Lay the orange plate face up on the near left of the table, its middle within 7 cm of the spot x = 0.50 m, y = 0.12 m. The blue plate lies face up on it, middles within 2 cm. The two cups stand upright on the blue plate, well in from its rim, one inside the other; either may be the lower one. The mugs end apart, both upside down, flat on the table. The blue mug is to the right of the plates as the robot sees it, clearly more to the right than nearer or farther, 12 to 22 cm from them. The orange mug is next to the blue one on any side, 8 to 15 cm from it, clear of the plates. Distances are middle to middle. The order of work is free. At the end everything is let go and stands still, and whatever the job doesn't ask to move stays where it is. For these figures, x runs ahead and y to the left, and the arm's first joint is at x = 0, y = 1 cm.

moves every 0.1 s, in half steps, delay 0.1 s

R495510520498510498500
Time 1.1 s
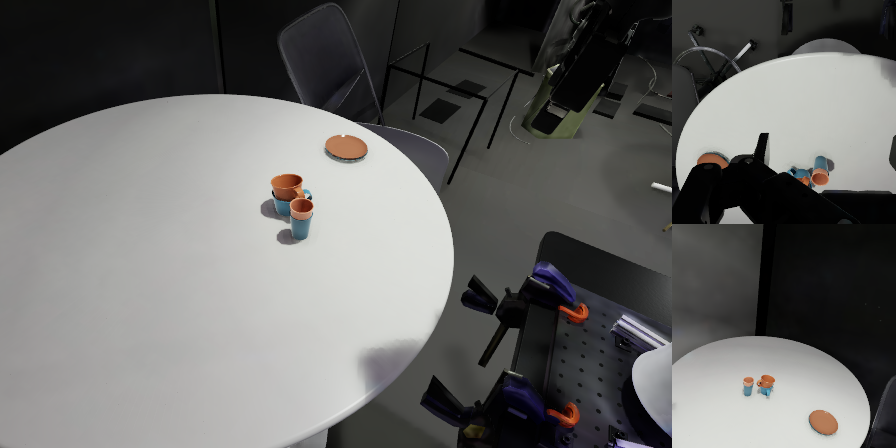C542 R564549356493598520452515413088e672473282

R488520537496520496500
R480532563492530494500
R475540583491538489500
R470542594489542489500
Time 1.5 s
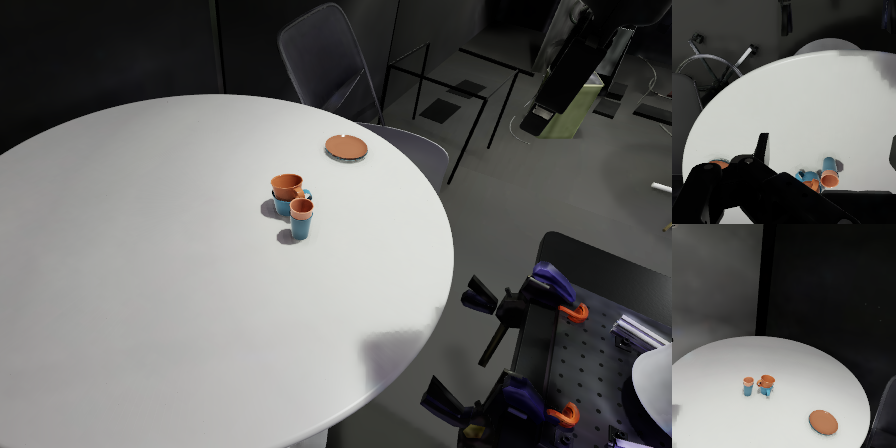C542 R563551359495598519445513417088e668470283

R466542600489544487500
R464544600489542489500
R464544600489542489500
R466544600491542491500
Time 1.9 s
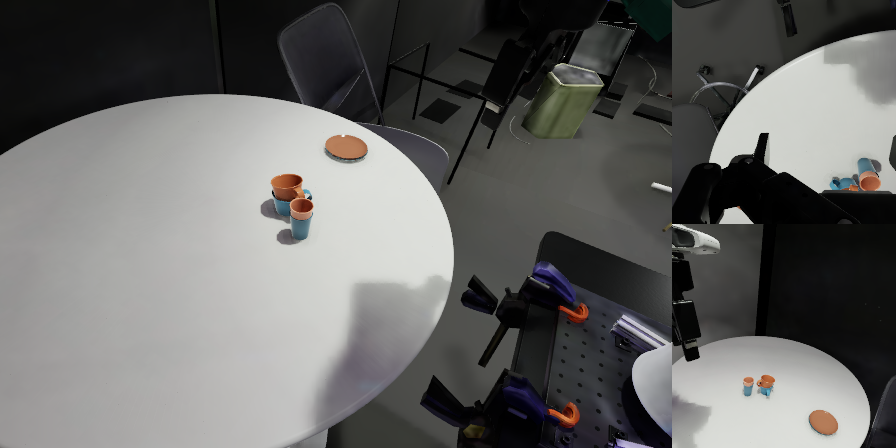C542 R560558370502599514430511430088e651460290

R466546600490542493500
R466546600492542494500
R466546600492542496500
R466548598492542496500
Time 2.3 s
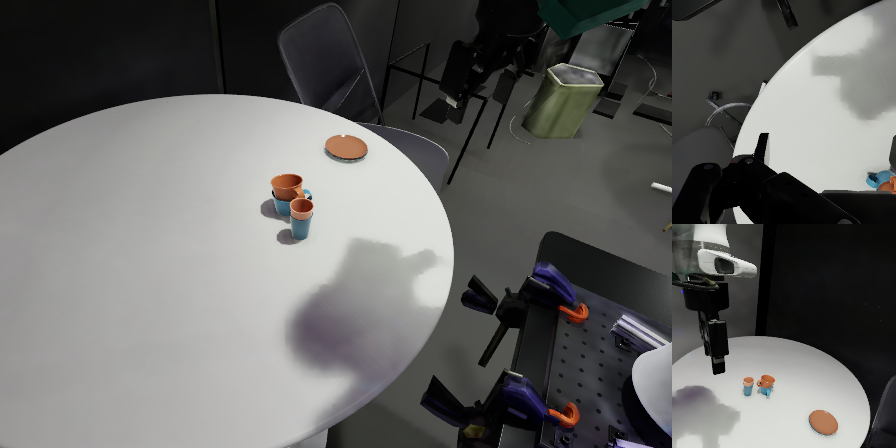C542 R556565382506599509417510445088e636455302

R466548598494542498500
R466550596494540500500
R464552596494540500500
R464552594496542502500
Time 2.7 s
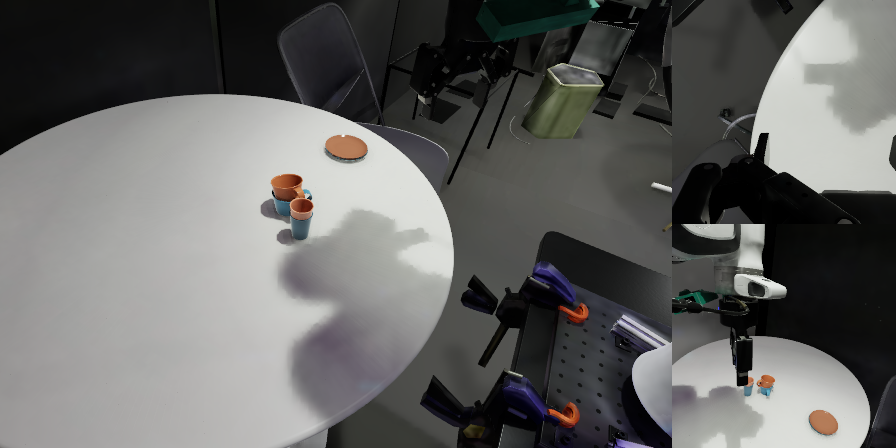C542 R553572395508600505408509462088e624454314

R462552594496542502500
R462554592496542502500
R462554592498540504500
R462554592498540504500
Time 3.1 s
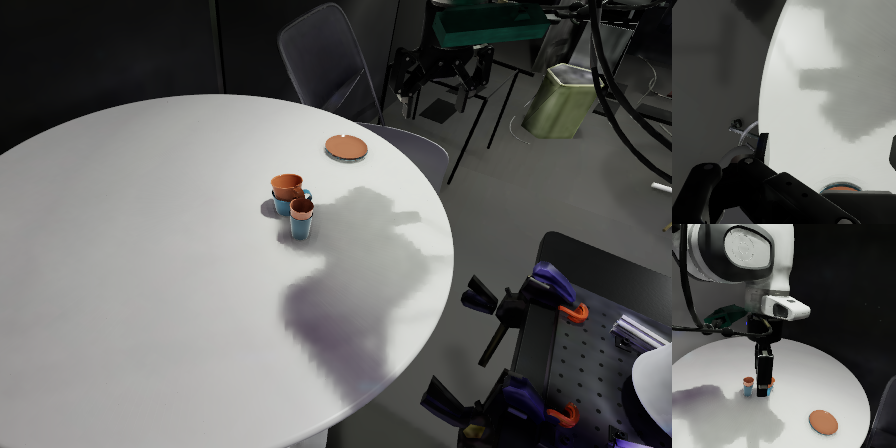C542 R549579406508600502402508480088e614457326

R464556592500540504500
R464556592500540504500
R464556590502540504500
R464558592502540502500
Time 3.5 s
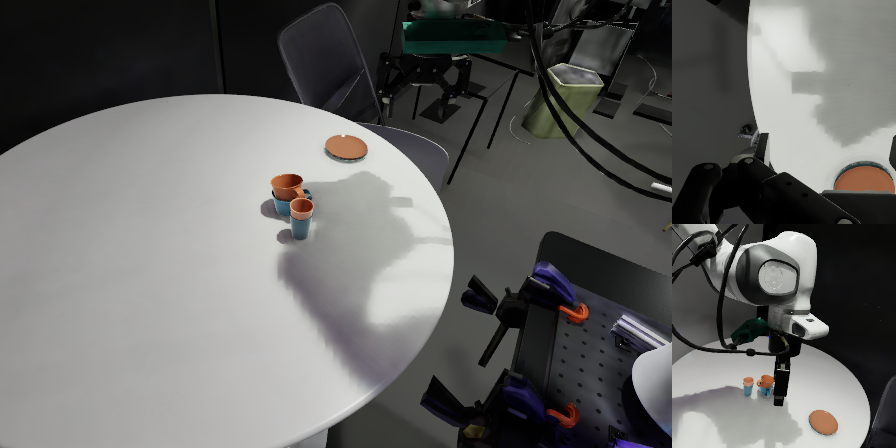C542 R545587418506600502400506499088e606461336

R464558592504540502500
R464558592504540502500
R464560592506540502500
R464560590506540502500
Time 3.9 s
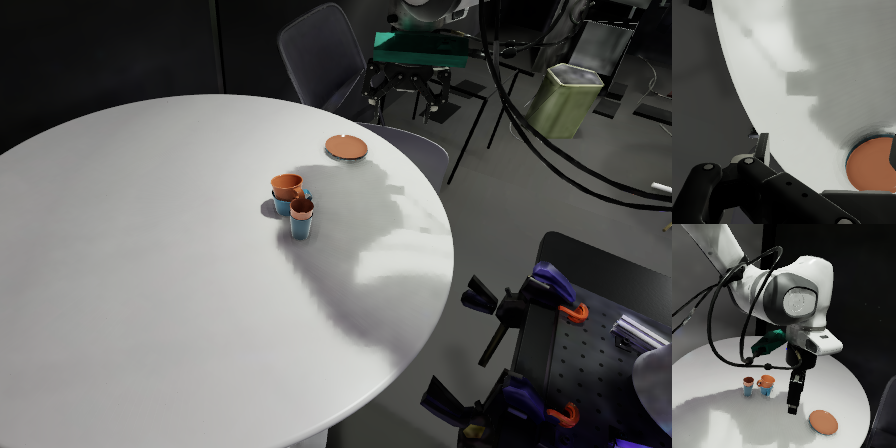C542 R542595429506600503402505517088e599468345

R464560590508538502500
R464560590508538500500
R464562590510538501500
R462562590510538499500
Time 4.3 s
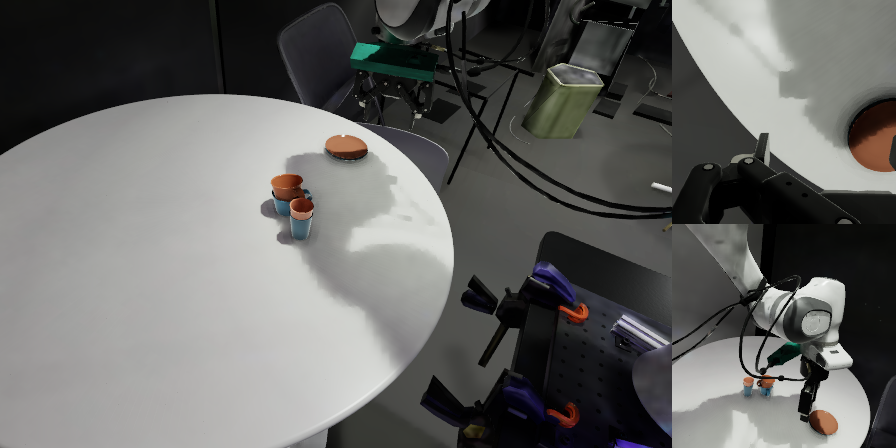C542 R539603440506600506407504535088e592476353

R463562588510538499500
R463562588510538497500
R463562588512536497500
R470546568508526496500
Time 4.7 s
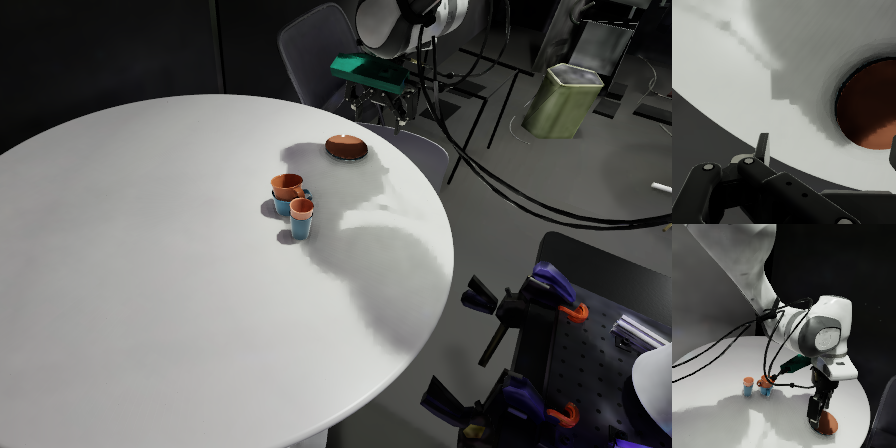C542 R535612451508599510414502552088e586486359

R472542560508524496500
R477536555506524496500
R479532553506522494500
R483526545504520494500
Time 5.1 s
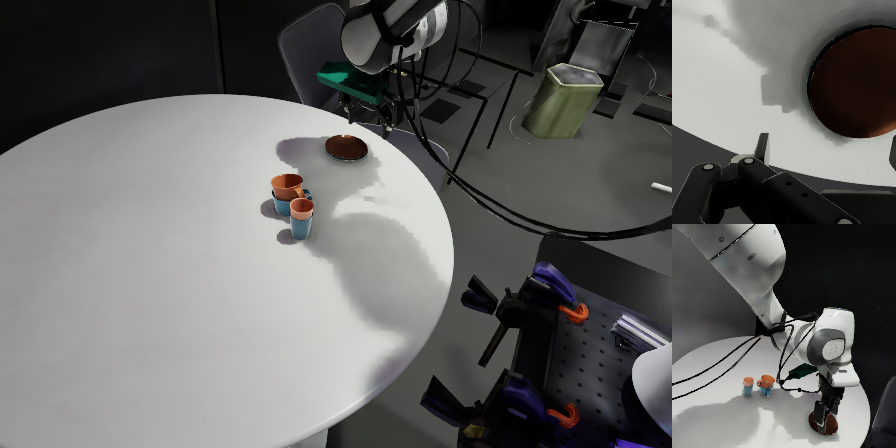C542 R532618459511599514421500561088e581495363

R484524537502518494500
R486520531502516496500
R488516527500514496500
R490514525500512496500
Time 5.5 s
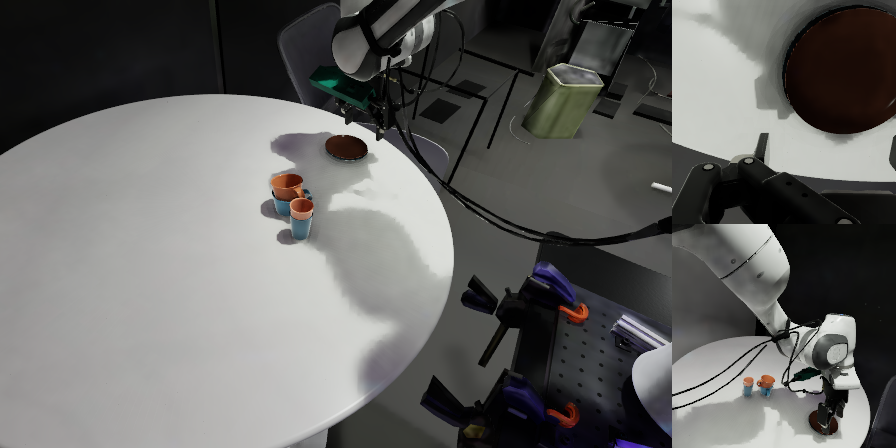C542 R531622464513598515426499567088e578501365

R491512523500510496500
R491512521500510496500
R491512519500510496500
R493508516500508496500
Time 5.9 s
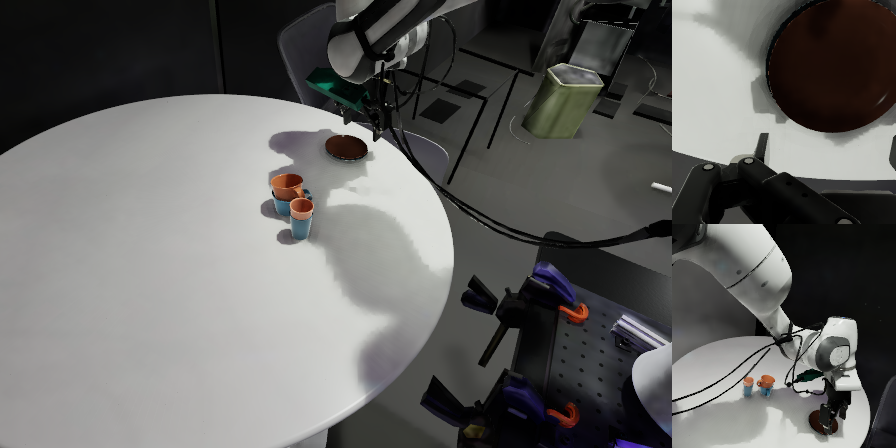C542 R530624466514598516428499569088e577505366

R495506510500506496500
R496502506498506498500
R498500504498506498500
R498498504
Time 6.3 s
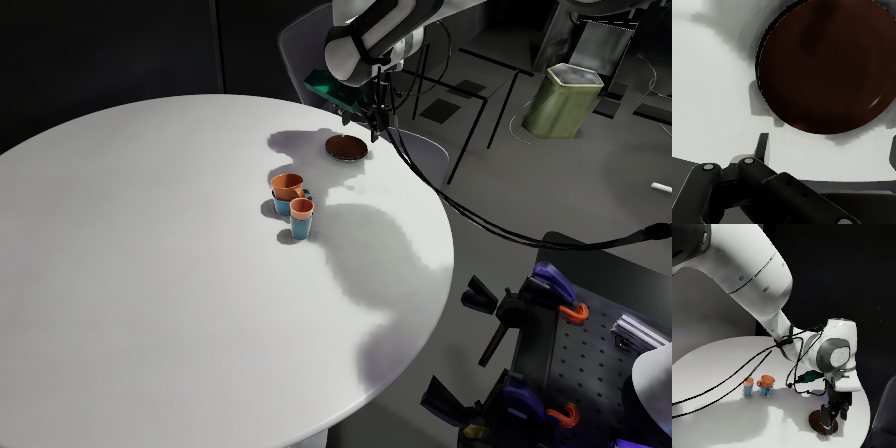C542 R529625468515597517429499570088e576507367

R500498504
hold
hold
hold
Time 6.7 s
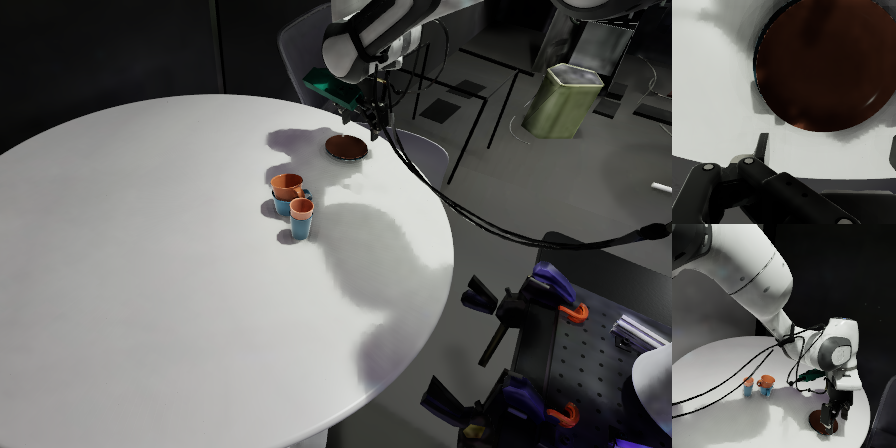C542 R529625468516597516430500572088e576508367

hold
hold
hold
hold
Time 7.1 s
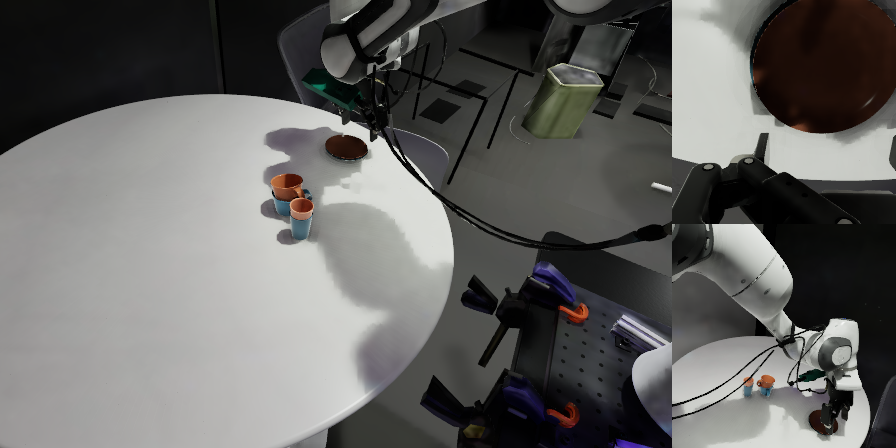C542 R529625468516597516431500572088e576509367

hold
R500508496
R502516492
R503522490
R503524490
R500520492
R498520494
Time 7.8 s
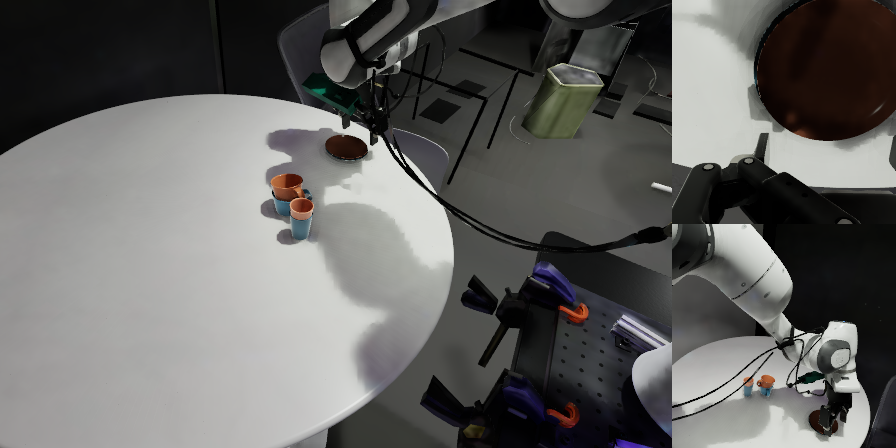C542 R530627467517597515431501572088e575510367

R496518496
R494520496
R494516498
R494512500
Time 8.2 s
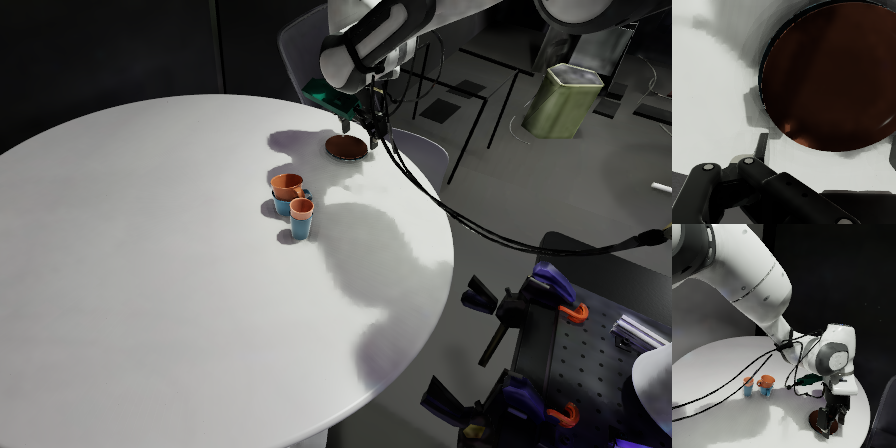C542 R530630466518597514431502572088e575511367

R494506502
R494504504
R496502502
hold
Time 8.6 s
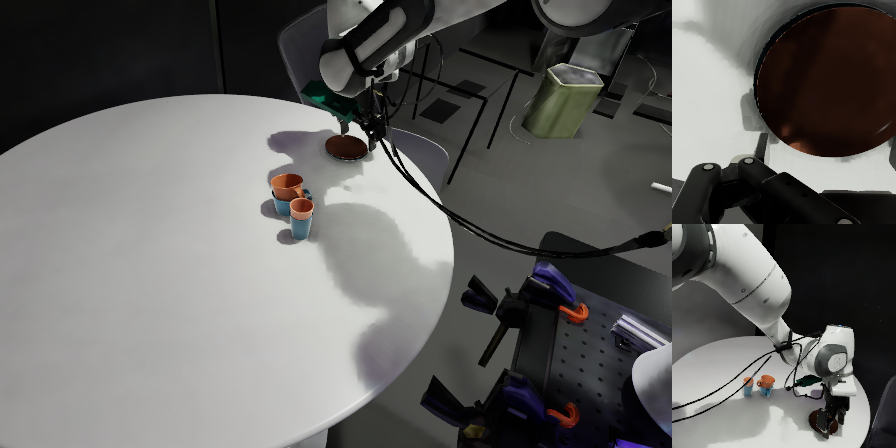C542 R529630467517597515431501572088e575511367

R500502496
R502500496
R502500496
R500498496
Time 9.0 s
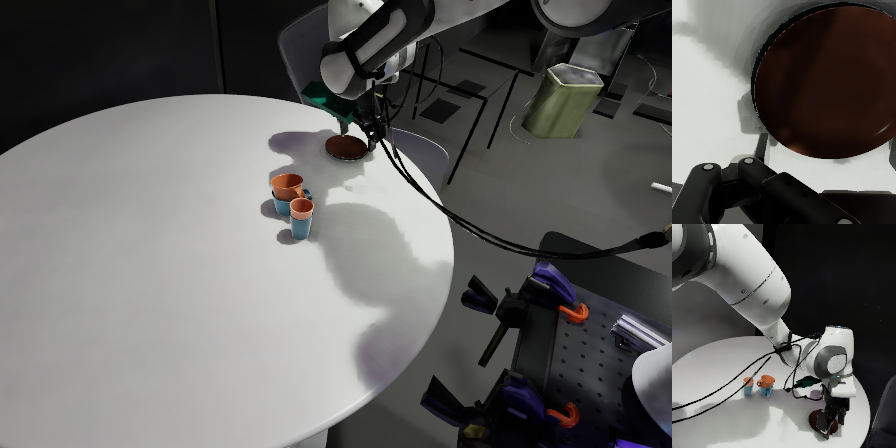C542 R529631467516597516431500572088e575511367

R500496496
R500496496
R500496496
R498494494
R495492490
R493492488
R491494485
R489494483
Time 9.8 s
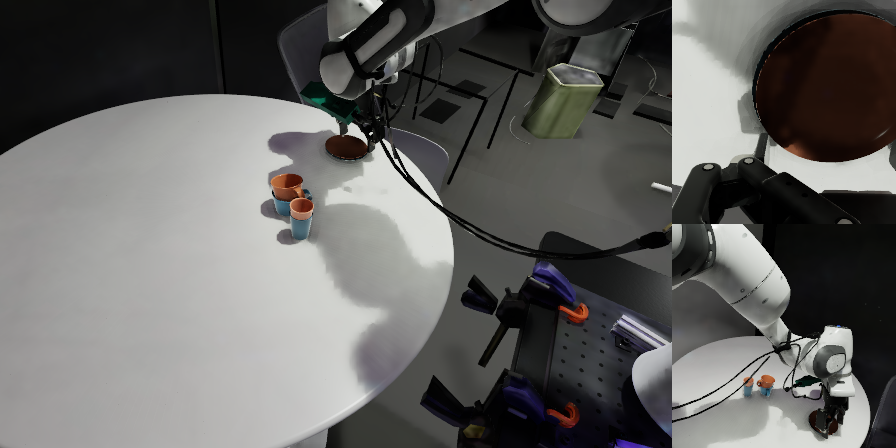C542 R528631466516597516431500572088e574511367

R491496483
R491496485
R491496485
R491496485
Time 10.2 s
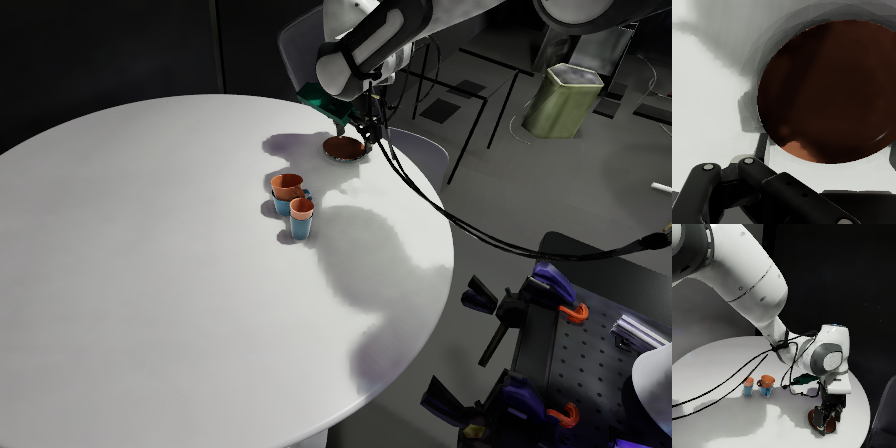C542 R526631464516597516431500572088e574510366

R491498485
R491498485
R491498485
R491498485500500500494
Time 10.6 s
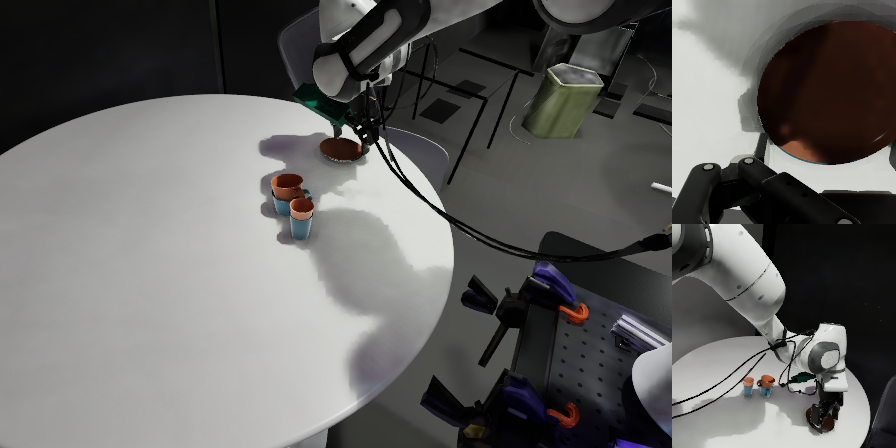C542 R525631462516597516431500572088e573510365

R491498485500500500494
R495490488498500500495
R496484492
R500476494
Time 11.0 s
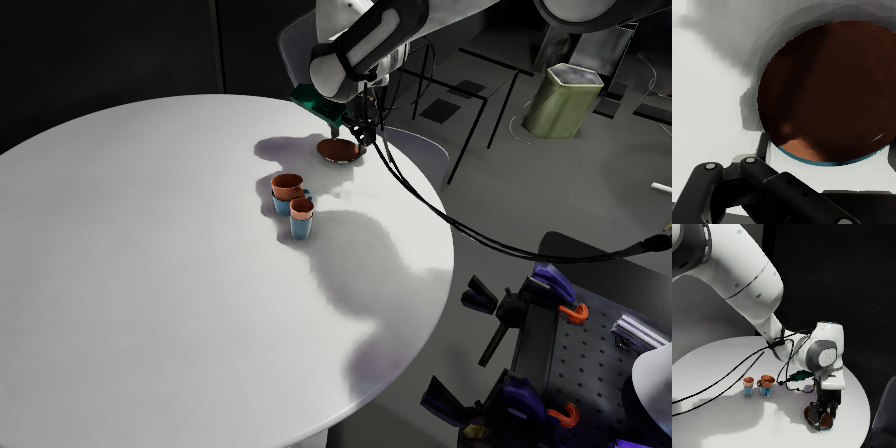C542 R523630461516597516431500572086e572509364

R502468496
R509474477
R514480463
R517488453
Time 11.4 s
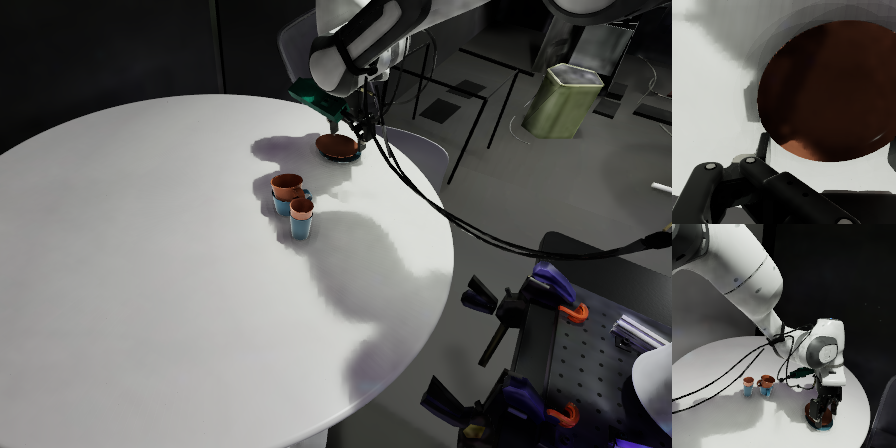C542 R523627460515598516431499572086e573507363

R514490461
R514492467
R516492473
R515492477
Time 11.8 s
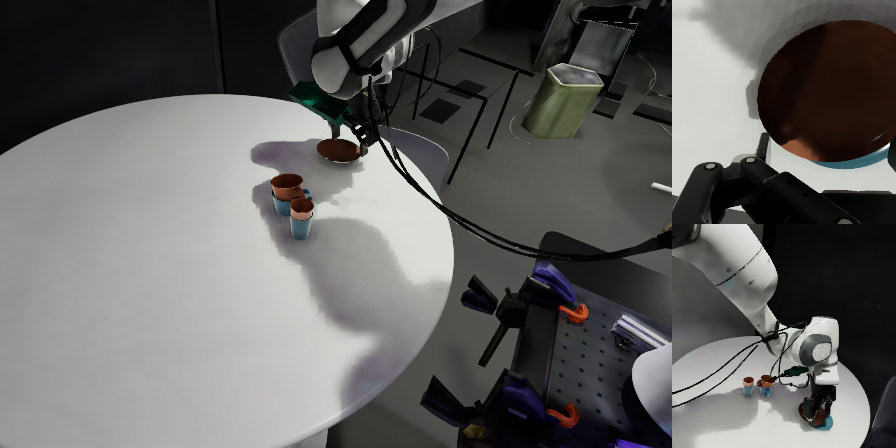C542 R523627455515598514431500572086e573503361

R515492479
R513492481
R513492481
R513490485
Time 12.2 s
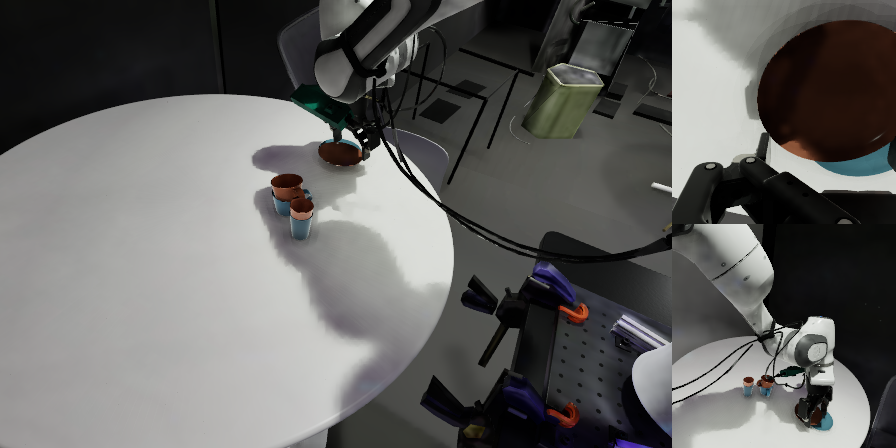C542 R524627451515598514431500572086e573501360

R513490491
R512490499
R510490503
R510492505
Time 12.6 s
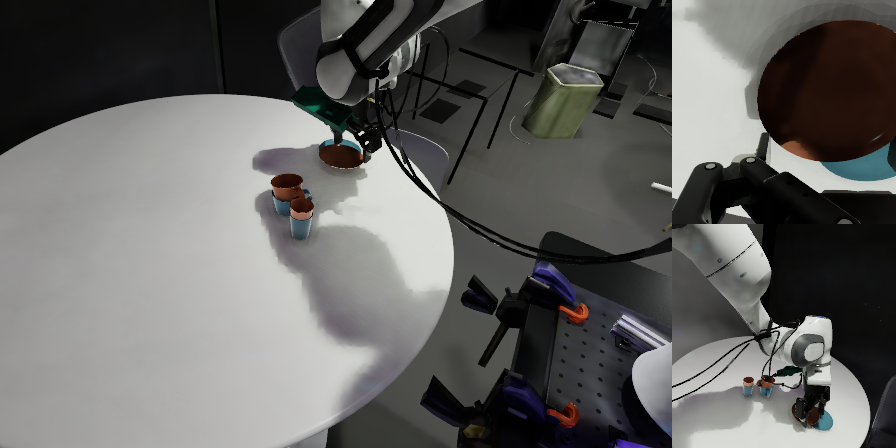C542 R525627449515598514431500572086e573499359

R510492507
R508494506
R506494504
R504498502
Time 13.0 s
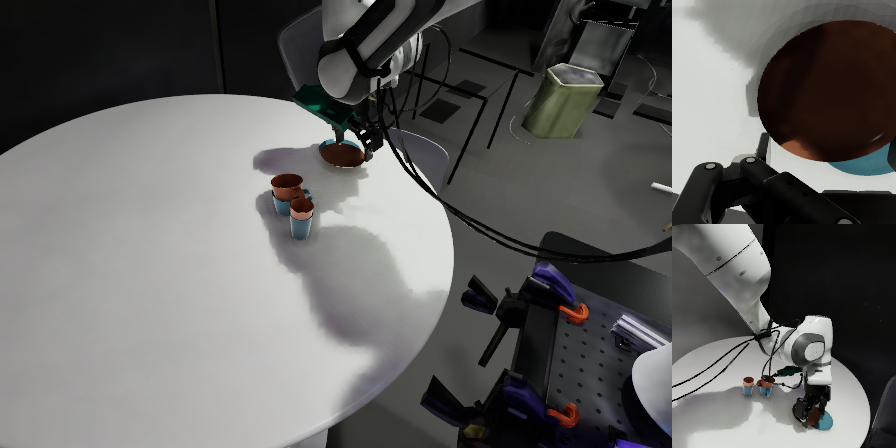C542 R526626450515598514431500572086e573498358

hold
hold
hold
hold
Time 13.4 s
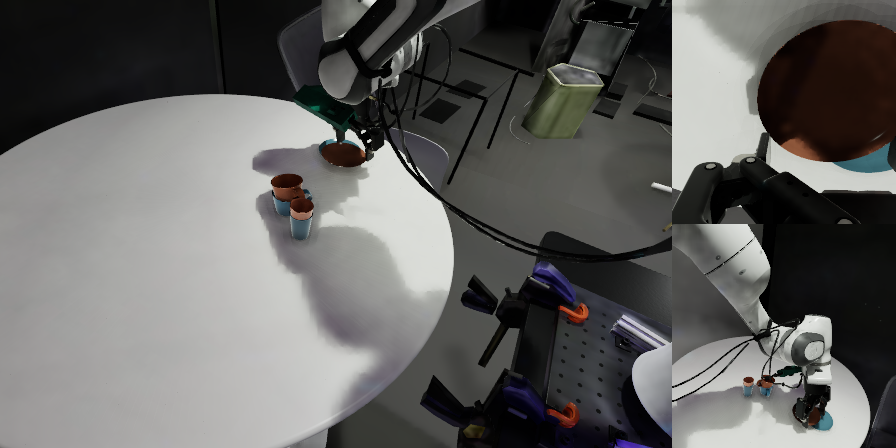C542 R526626450516598515431500572086e573498358

hold
R495490482500498500490
R490480463500496500490
R486470439500492500490
R483462419500492500490
R486458409500492500490
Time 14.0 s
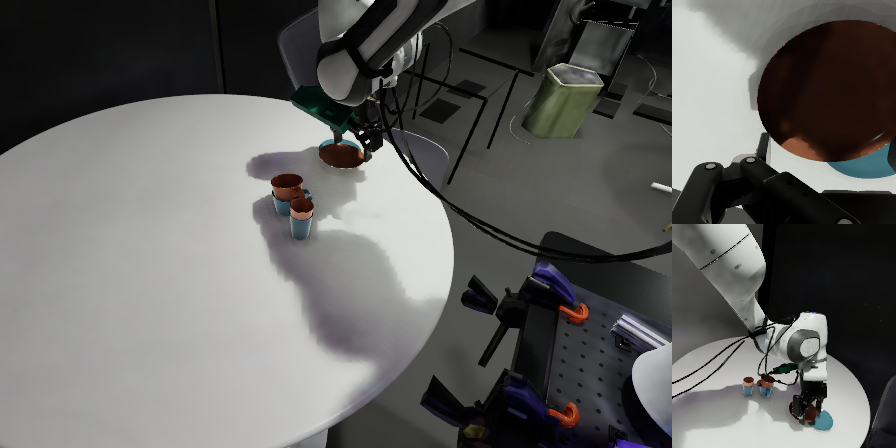C542 R524624445516597516429500570086e573495355

R488458405500492500490
R492460405500490500490
R494460407500490500490
R494462409500490500490
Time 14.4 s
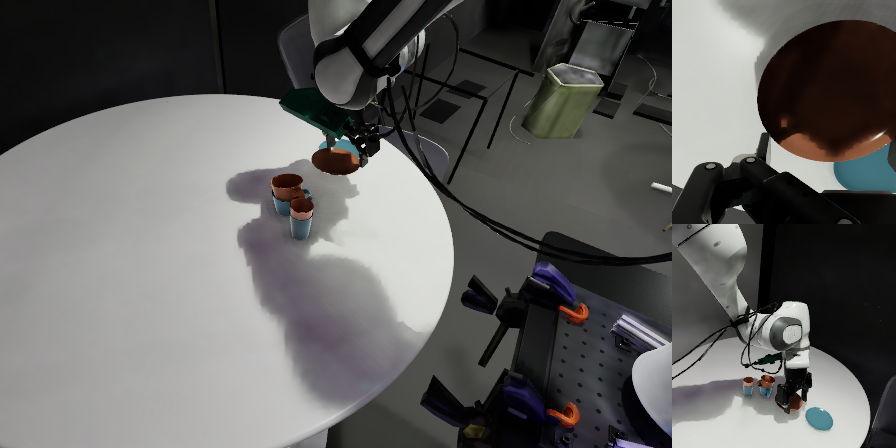C542 R520619432515597517425500567086e574487347

R494462409500492500490
R492466409500492500490
R490470407500492500490
R490476407500490502490
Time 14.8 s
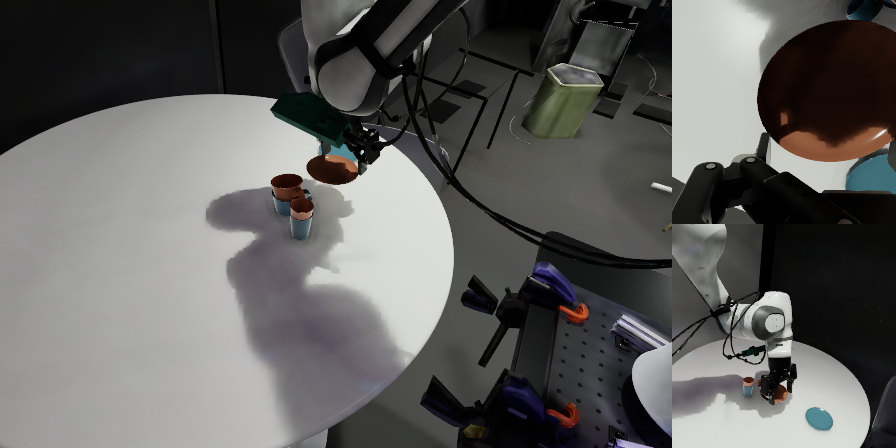C542 R518614418515597518422501563086e576480340

R488480409500490502490
R490482409500490502490
R487484411500490500490
R485486411500490500490
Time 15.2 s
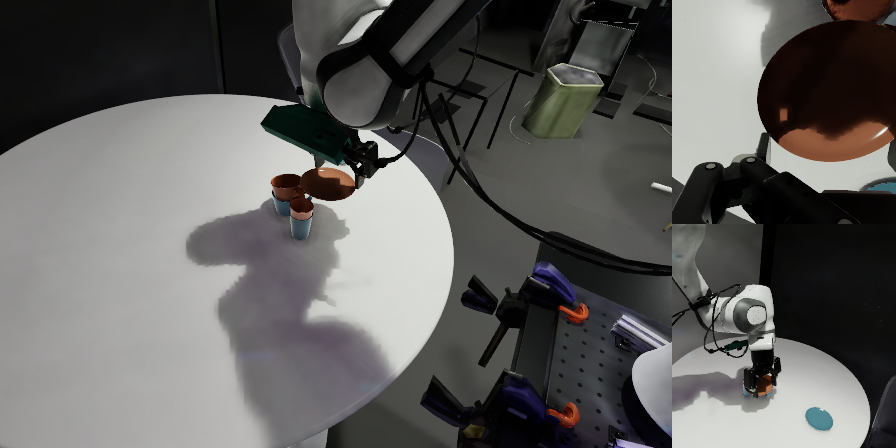C542 R515612404514597518419500559086e578475334

R483488411500490502490
R483490415500492502490
R485492419498492502490
R486494431498494502490
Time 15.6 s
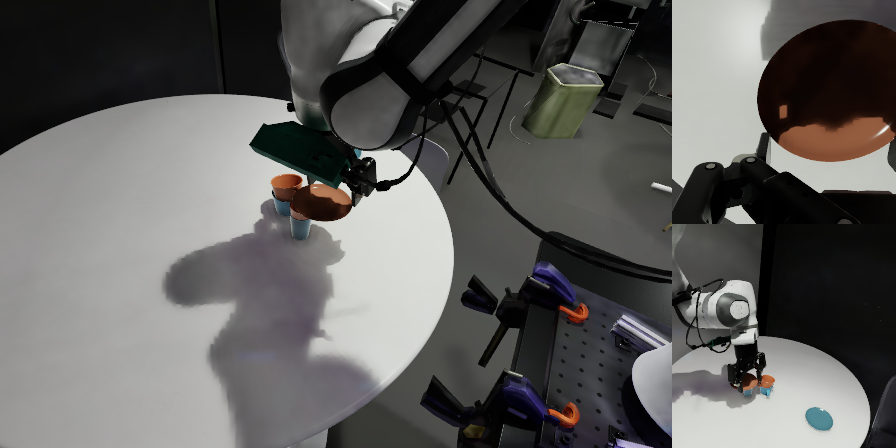C542 R513611391513597519416501555086e580472328

R487496443500494502490
R489498453
R488500459500496502490
R488502463498496502490
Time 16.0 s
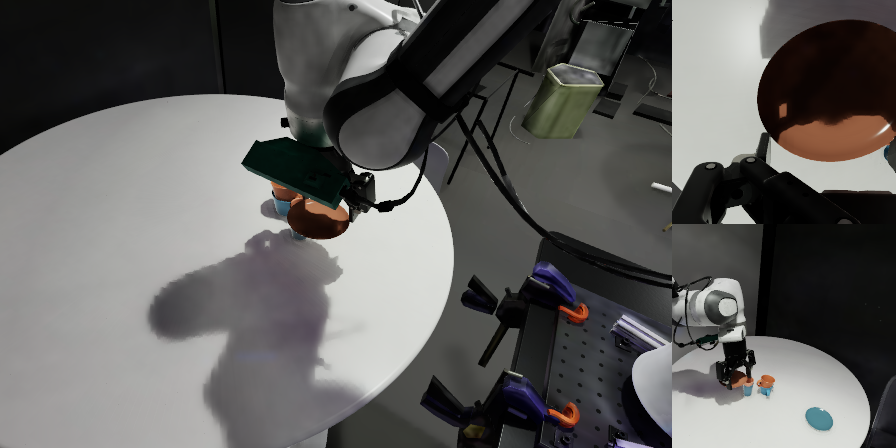C542 R512611381512597520415500552086e581471325

R488502467
R488502469500496500490
R486502469
R486504469500496502490
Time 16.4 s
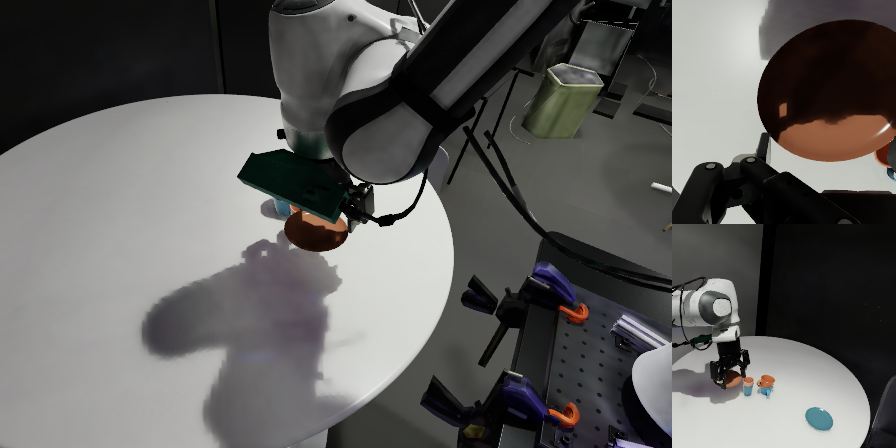C542 R511612376512597519414501551086e581470323

R486508469
R488512473
R489516475500496502490
R487520477
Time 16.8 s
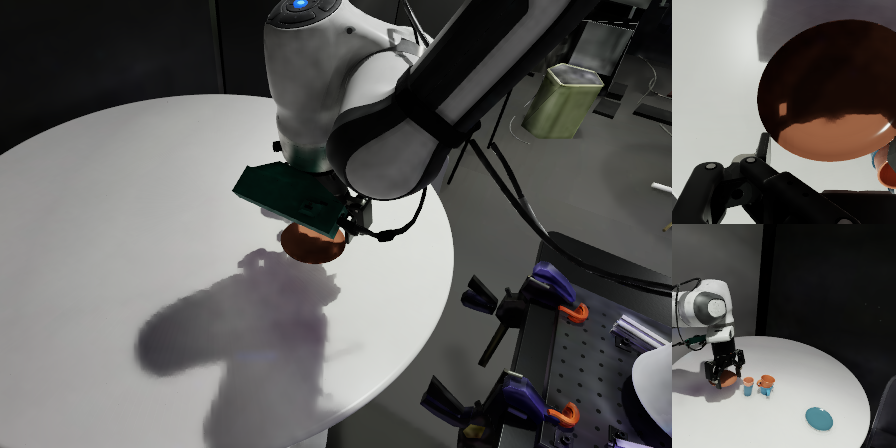C542 R510614372512597520413500549086e580470322

R487524479
R485526479
R483530479500498500490
R483532481
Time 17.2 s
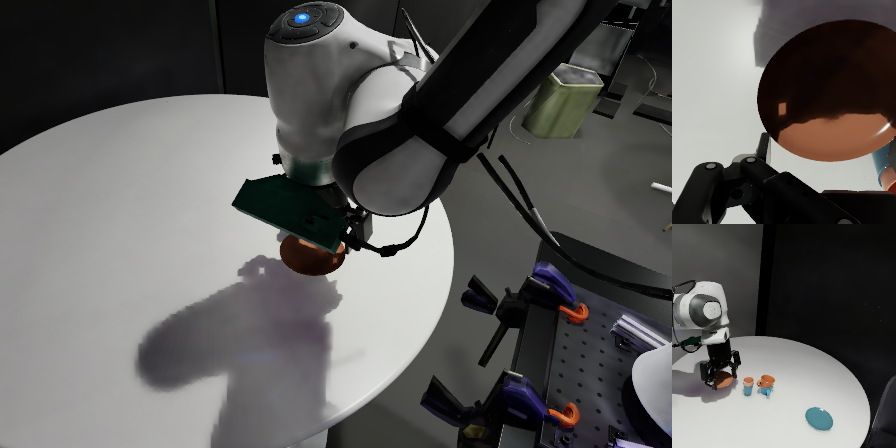C542 R510616368511597520412500548086e580471321

R481534481500496500490
R481534481
R481534481
R481534481
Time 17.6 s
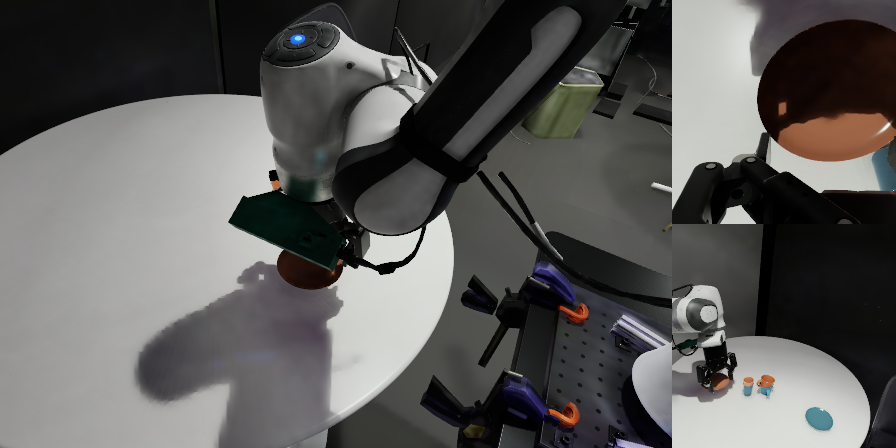C542 R509619365511597520412500547086e578472320

R481534481500498500490
R483534485
R483536489
R484534493
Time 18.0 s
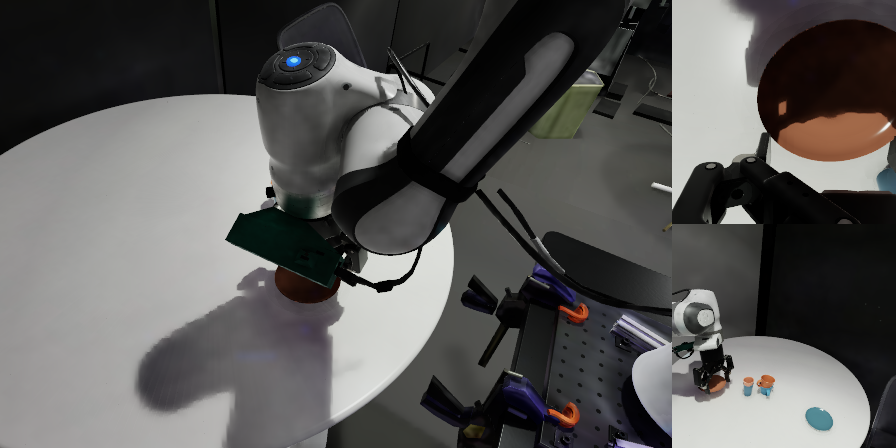C542 R509623361511597520411500546086e576474319

R484526497
R484526501
R482526501
R482528503
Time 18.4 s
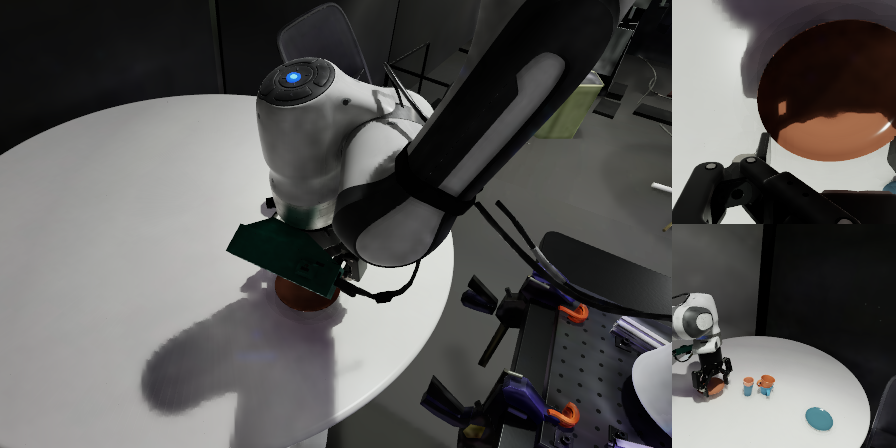C542 R509626360511597520411500546086e574475319

R482530503
R482526503
R480520503
R480516505
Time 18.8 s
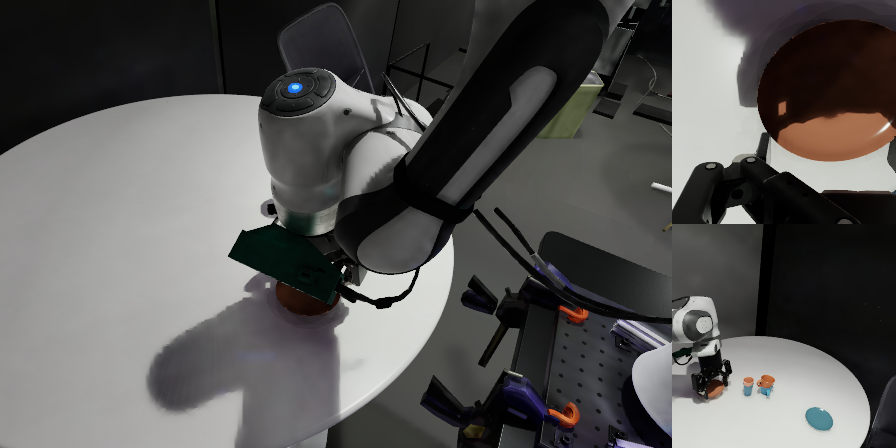C542 R509628360511597520411500546086e573476319

R478512505
R478512505
R478512505
R482512505
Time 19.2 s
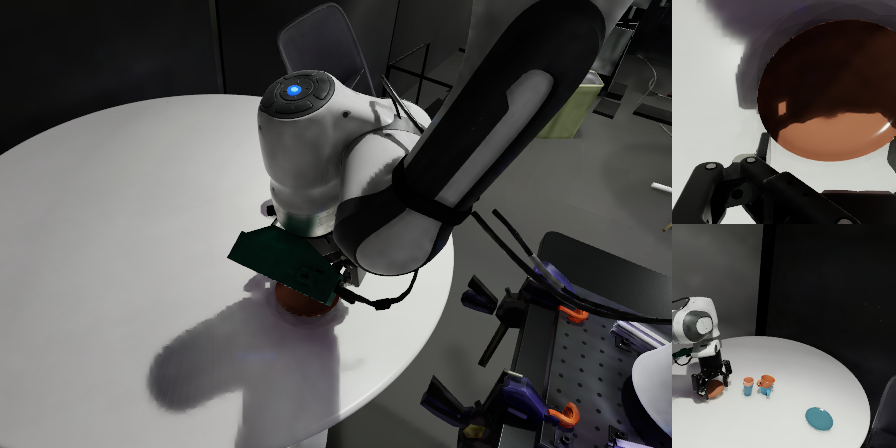C542 R509628360510597520411500546086e572477319

R488510503
R494506504
hold
hold
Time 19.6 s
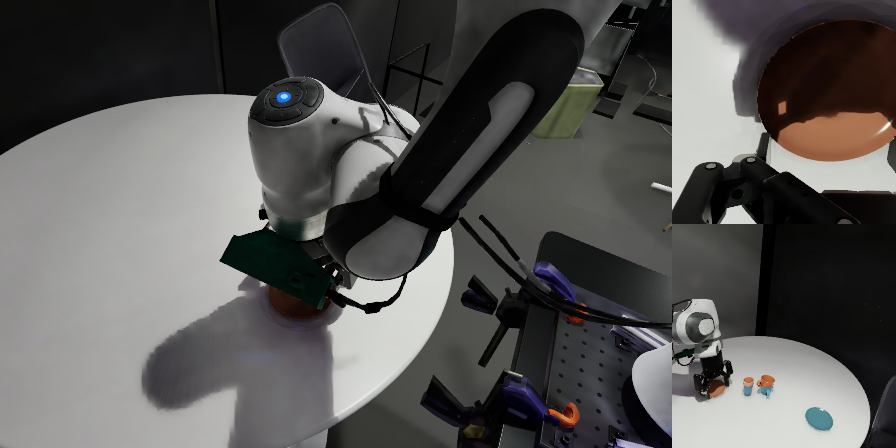C542 R506630360510597520411500546086e571478320

R504496500
R504496498
R504496498
R504496498
